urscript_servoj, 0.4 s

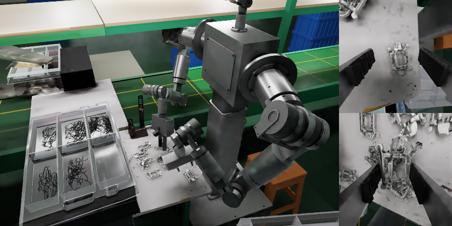R joints 116 -102 -108 -93 3 107 29, 298 -19 72, 13 34 -93, 19 -93 -32, 39. L joints 65 92 -54 -106 -40 122 16, 239 150 72, -29 -32 -90, -96 8 28, 65. Camera 608 947 985, -28 -78 -56, -94 34 0
servoj([2.0223, -1.7796, -1.8790, -1.6159, 0.0514, 1.8596, 0.4992]) # right
rq_move(152) # right
servoj([1.1378, 1.6131, -0.9506, -1.8424, -0.6977, 2.1269, 0.2855]) # left
rq_move(82) # left

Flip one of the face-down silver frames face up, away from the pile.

servoj([1.8873, -1.7235, -1.8415, -1.7402, 0.2181, 1.6131, 0.5883]) # right
rq_move(186) # right
servoj([1.1650, 1.5630, -1.1375, -1.8299, -0.8699, 1.9848, 0.4902]) # left
rq_move(61) # left
